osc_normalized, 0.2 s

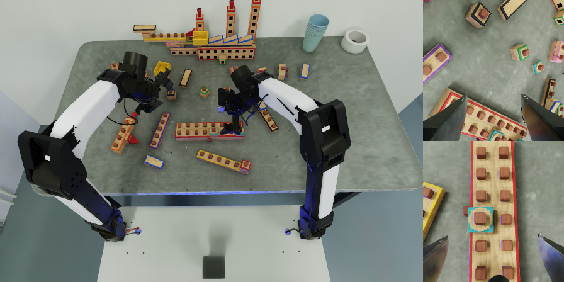R 356 -39 81, -1 51 -86, 100 -1 -2, 86. L 408 152 165, 46 -34 -82, 50 -66 56, 53. Camera -125 -9 823, 48 1 -88, -1 -100 -1

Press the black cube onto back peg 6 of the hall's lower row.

[0.000, 0.004, -0.005, -0.002, 0.005, 0.001, -0.96, 0.114, 0.013, -0.082, 0.164, 0.030, -0.152, -0.16]
